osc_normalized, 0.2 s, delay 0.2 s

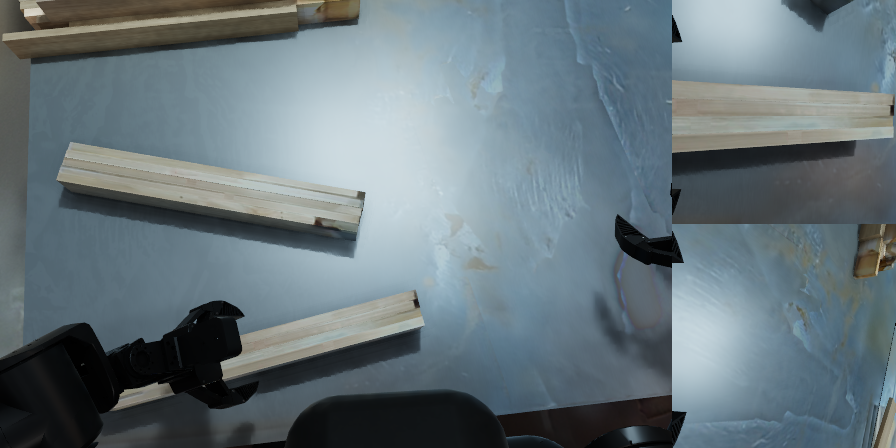R 365 -448 146, 75 29 -59, 37 -93 1, 94. L 222 145 83, 8 -57 -82, -99 -14 0, 94. Camera 145 28 1012, 26 -3 -96, -12 -99 0

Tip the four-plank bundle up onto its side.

[0.000, 0.000, 0.000, 0.000, 0.000, 0.000, -1.00, 0.001, -0.044, -0.060, -0.001, 0.003, -0.003, -1.00]
